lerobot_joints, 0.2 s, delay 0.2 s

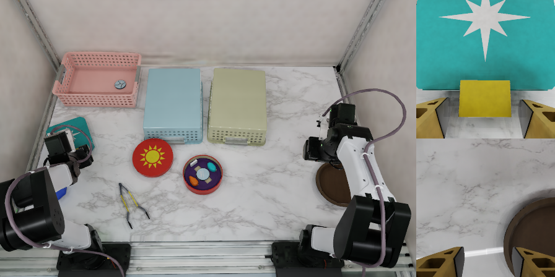R joints -10 74 53 -51 -2 -4, 272 -354 122, 31 -3 -95, -13 -99 -1, 42. L joints 20 83 27 9 -4 -3, 316 421 39, 61 27 -75, 40 -92 0, 57. Camera -170 -2 969, 51 -2 -86, -1 -100 1
{"right_j1.pos": -9.8, "right_j2.pos": 74.3, "right_j3.pos": 53.5, "right_j4.pos": -51.0, "right_j5.pos": -1.8, "right_j6.pos": -3.6, "right_grip.pos": 45, "left_j1.pos": 20.0, "left_j2.pos": 83.4, "left_j3.pos": 26.5, "left_j4.pos": 8.6, "left_j5.pos": -4.2, "left_j6.pos": -3.0, "left_grip.pos": 61}

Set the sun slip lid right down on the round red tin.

{"right_j1.pos": 2.2, "right_j2.pos": 83.7, "right_j3.pos": 60.7, "right_j4.pos": -44.2, "right_j5.pos": -8.7, "right_j6.pos": -13.7, "right_grip.pos": 30, "left_j1.pos": 19.8, "left_j2.pos": 73.9, "left_j3.pos": 27.1, "left_j4.pos": -5.2, "left_j5.pos": -3.9, "left_j6.pos": -2.4, "left_grip.pos": 63}
